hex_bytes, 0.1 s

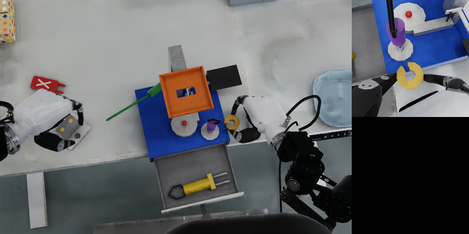R 129 1111 319, -64 77 3, 4 -1 100, 35, tips -15 117 192, -16 178 201, -26 128 150, -48 134 144, -69 139 137. L -200 989 263, 60 77 -24, 37 0 93, 34, tips 57 128 193, 60 184 201, 60 136 146, 80 139 136, 101 145 128. Camera 1181, 0 96 29, 100 0 0

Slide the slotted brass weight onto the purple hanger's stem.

8107EE80A8108037EDD2A8008008008008008008008008008008008008008008008008008008008008009D8800800800800800800800800800800800800800800800
